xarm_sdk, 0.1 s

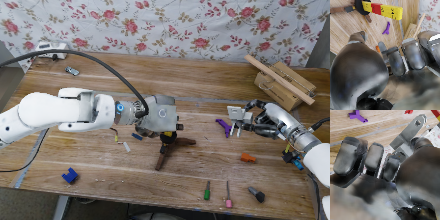R 487 -232 264, 32 87 -37, -92 38 9, 26, tips 31 -141 244, 30 -178 245, 29 -143 144, 51 -138 138, 63 -148 117. L 432 -10 266, 44 1 -90, 36 -92 17, 32, tips -44 149 230, -42 190 229, -14 157 133, 6 159 130, 23 168 117. Camera 36 -36 891, 60 4 -80, 6 -100 0
right.set_servo_cartesian([487.2, -232.4, 263.7, 166.7, 67.5, -124.7])
right.set_gripper_position(229)
right.move_thumb(31.4, -141.1, 244.1)
right.move_index(30.3, -178.0, 244.5)
right.move_middle(28.6, -142.8, 144.4)
right.move_ring(50.8, -138.5, 137.7)
right.move_little(63.1, -148.3, 117.0)
left.set_servo_cartesian([432.2, -9.6, 265.9, 169.6, -24.1, 25.5])
left.set_gripper_position(288)
left.move_thumb(-43.9, 148.7, 229.7)
left.move_index(-42.4, 189.8, 229.2)
left.move_middle(-14.1, 157.2, 132.9)
left.move_ring(5.7, 159.4, 129.9)
left.move_little(23.5, 168.4, 117.1)

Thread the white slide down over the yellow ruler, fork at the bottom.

right.set_servo_cartesian([498.8, -160.8, 279.5, 163.4, 75.1, -126.0])
right.set_gripper_position(0)
left.set_servo_cartesian([432.2, -9.5, 265.9, 169.6, -24.2, 25.6])
left.set_gripper_position(304)
left.move_thumb(-43.8, 149.1, 229.6)
left.move_index(-42.1, 189.1, 229.0)
left.move_middle(-14.1, 157.3, 132.8)
left.move_ring(5.7, 159.3, 130.0)
